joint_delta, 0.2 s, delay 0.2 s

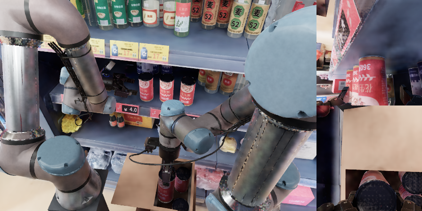R joints 128 -89 150 -142 -81 133, 87 -8 -378, -24 1 -97, 97 -9 -24, 66. L joints 85 -59 138 -215 -150 41, 447 162 -226, 27 -90 -34, 96 29 0, 88. Camera -328 -6 373, 74 6 -67, 8 -100 0

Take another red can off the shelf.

R514589518390503514460 L479514493468515471500
